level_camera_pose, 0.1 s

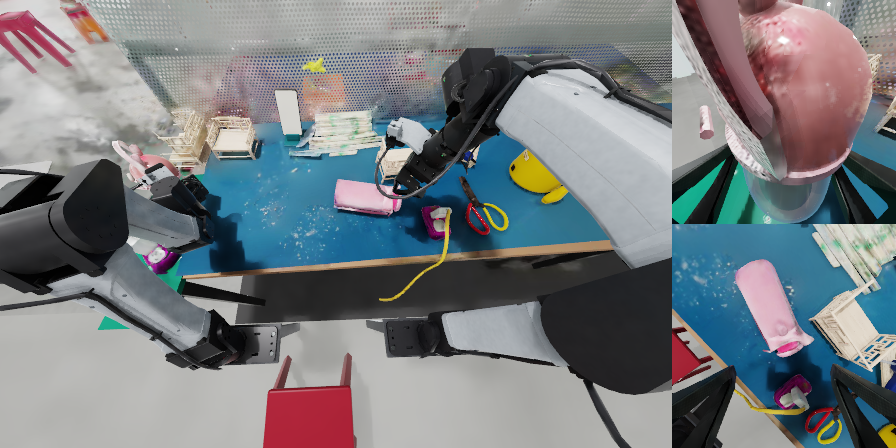R 169 368 300, -23 94 24, 53 -9 84, 98. L -473 480 332, -74 23 63, 66 7 75, 91. Camera 554, 1 91 42, 100 -1 0
R542592325477594524553491584098 L382620333426523563566507575091

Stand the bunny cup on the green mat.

R538599327471594519534492594098 L376618332415512552552501585085
